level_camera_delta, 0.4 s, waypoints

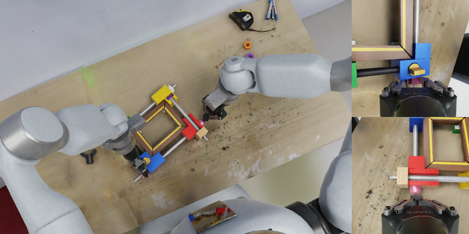R 99 1209 258, -26 94 -23, -66 0 75, 0. L -108 1214 78, 26 88 -41, 59 -48 -65, 30. Camera 1239, 0 98 22, 100 0 0

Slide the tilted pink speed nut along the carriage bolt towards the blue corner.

R500500500500500500500 L507497490521496505493
